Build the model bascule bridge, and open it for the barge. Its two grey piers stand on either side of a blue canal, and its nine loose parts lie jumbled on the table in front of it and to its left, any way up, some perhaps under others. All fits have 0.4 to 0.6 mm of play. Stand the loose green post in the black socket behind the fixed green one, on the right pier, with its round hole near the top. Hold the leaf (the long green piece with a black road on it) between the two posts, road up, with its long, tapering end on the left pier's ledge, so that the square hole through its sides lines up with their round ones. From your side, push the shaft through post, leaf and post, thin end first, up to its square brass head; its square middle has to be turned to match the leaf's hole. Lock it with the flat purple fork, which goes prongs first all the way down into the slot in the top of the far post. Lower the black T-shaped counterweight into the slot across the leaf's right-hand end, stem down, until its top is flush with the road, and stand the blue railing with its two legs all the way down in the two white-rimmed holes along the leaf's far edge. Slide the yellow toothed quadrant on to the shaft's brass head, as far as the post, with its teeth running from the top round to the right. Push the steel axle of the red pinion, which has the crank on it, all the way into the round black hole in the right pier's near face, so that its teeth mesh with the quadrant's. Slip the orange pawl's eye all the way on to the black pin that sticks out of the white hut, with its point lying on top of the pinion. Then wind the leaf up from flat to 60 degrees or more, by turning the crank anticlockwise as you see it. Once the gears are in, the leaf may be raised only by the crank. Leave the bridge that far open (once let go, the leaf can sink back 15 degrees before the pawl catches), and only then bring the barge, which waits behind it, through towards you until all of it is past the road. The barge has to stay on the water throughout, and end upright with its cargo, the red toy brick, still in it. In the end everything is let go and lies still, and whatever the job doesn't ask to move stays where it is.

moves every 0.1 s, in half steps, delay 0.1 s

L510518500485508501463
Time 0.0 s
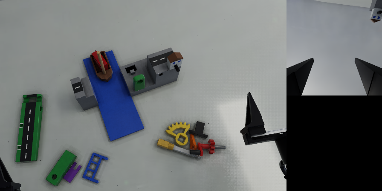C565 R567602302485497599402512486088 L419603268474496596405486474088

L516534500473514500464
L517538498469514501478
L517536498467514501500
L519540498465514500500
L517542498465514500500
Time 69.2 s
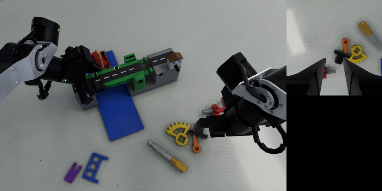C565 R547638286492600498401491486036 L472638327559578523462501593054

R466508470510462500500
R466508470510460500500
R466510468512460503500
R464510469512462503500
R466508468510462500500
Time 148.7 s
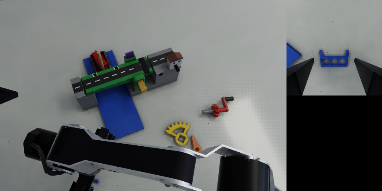C565 R470653269499600501466500406086 L434603298553572545418557506025

R502514498
R502514500
R502516500
R502518500
R502514498
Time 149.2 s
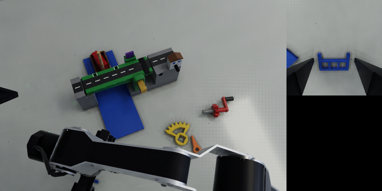C565 R470657269499600501466500406086 L434603298553572545418557506025

R502508498500500498460
R502502500500500500460
R502502500500498500460
R500500500500500500460
R500500500500500500460
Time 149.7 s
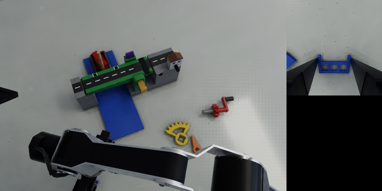C565 R471658269499600500466500406069 L434603298553572545418557506025

R500500500500500500460
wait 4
R502478500 L528500494500510500500
R504454499502502500490 L558502489500520500500
R504442499 L575504486500524500500
R510442494503506513490 L577502485500522500500
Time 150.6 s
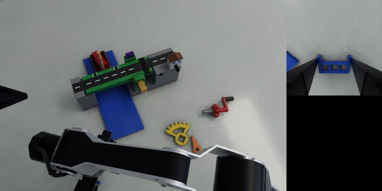C565 R472652268499600501465500406069 L444604296558573538419557515025

R523456489506510520490 L578502483500522500500
R536466486506508518490 L571502485502522500500
R540472485506510518490 L571502485500522500500
R542474485507512522490 L573502486500522500500
R542476485507512522490 L571502485500522500500
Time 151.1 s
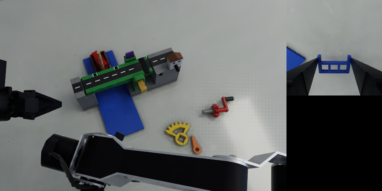C565 R478646265484599505457498410069 L460604293563572528423557528025

R541476491507512524490 L571508487500520500500
R540476497508514527490 L574512490500520500500
R535476500507512522490 L566512490500518500500
R532476505507512522490 L558530499498512500500
R528474512509514525490 L554546508
